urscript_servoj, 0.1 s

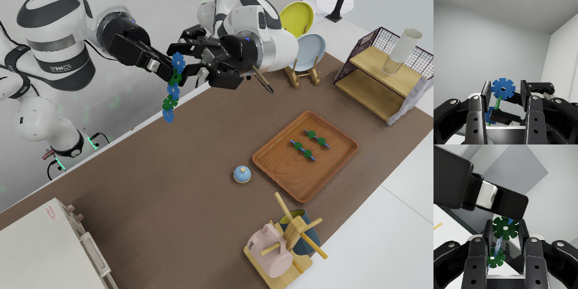R joints 54 -29 -22 -117 -107 147 49, 564 -204 635, 100 5 6, -1 -69 72, 32. L joints -41 24 -4 -66 -121 126 93, 565 -185 658, 4 -90 43, -97 7 25, 43. Camera 877 -376 957, -42 36 -83, 65 76 -1
servoj([0.9425, -0.5101, -0.3921, -2.0385, -1.8749, 2.5595, 0.8552]) # right
rq_move(161) # right
servoj([-0.7098, 0.4152, -0.0730, -1.1441, -2.1031, 2.2041, 1.6291]) # left
rq_move(131) # left

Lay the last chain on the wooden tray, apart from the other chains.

servoj([0.9433, -0.5124, -0.3914, -2.0404, -1.8725, 2.5584, 0.8551]) # right
rq_move(255) # right
servoj([-0.7098, 0.4227, -0.0730, -1.1379, -2.1039, 2.2024, 1.6307]) # left
rq_move(133) # left
